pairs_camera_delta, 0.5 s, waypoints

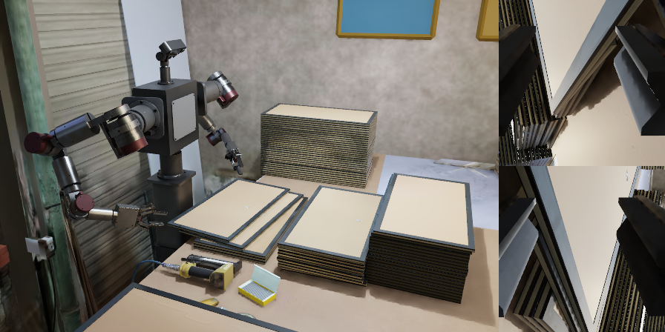R -359 217 1829, 78 14 61, 28 -95 -15, 38. L -46 17 2382, 31 62 -72, -12 77 62, 38. Camera 932, 0 -94 -34

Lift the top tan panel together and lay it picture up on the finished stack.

R: position x=+18 y=+36 z=+26 rotation rx=+6.3 ry=+2.9 rz=-8.4 grip=-1 | L: position x=-8 y=+47 z=-4 rotation rx=-12.0 ry=+1.4 rz=-4.1 grip=-1
